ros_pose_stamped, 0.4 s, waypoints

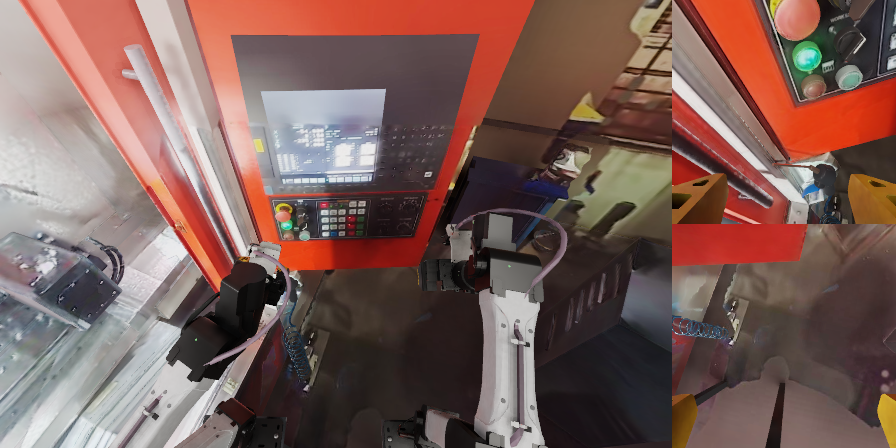R 276 -261 1363, 48 3 -88, 4 -100 -1, 94. L 289 160 1382, 92 4 -40, -8 -95 -29, 61. Camera -69 -20 1936, 66 2 -75, 2 -100 -1
right_pose: {position: {x: 0.2763, y: -0.2615, z: 1.3631}, orientation: {x: -0.968, y: -0.016, z: -0.250, w: 0.009}}
right_gripper: {position: 0.0940}
left_pose: {position: {x: 0.2887, y: 0.1601, z: 1.3819}, orientation: {x: -0.828, y: 0.113, z: -0.540, w: 0.100}}
left_gripper: {position: 0.0606}

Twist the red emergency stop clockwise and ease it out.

left_pose: {position: {x: 0.3106, y: 0.1242, z: 1.3926}, orientation: {x: -0.696, y: 0.157, z: -0.669, w: 0.207}}
left_gripper: {position: 0.0603}
